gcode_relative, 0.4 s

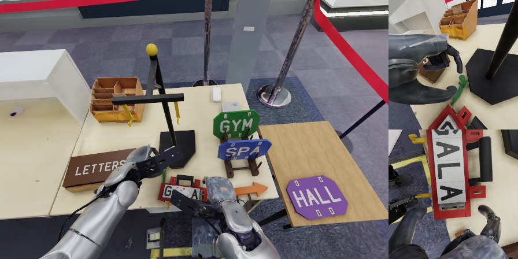R 386 -54 29, 10 24 -97, 97 -24 5, 77, tips 72 58 132, 64 161 132, 38 110 68, 21 117 74, -1 120 70. L 495 95 63, 10 -39 -91, -95 -30 3, 33, tips 54 -100 135, 43 -145 136, 17 -115 74, -1 -124 83, -22 -128 77. Camera 227 -36 638, 58 0 -82, -4 -100 -3

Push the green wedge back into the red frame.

T1 G91 G1 X-0.1 Y0.2 Z-11.6 A0.0 B0.0 C0.0 S78.2
T2 G91 G1 X6.1 Y-2.1 Z-9.0 A-0.3 B0.0 C-0.1 S37.3
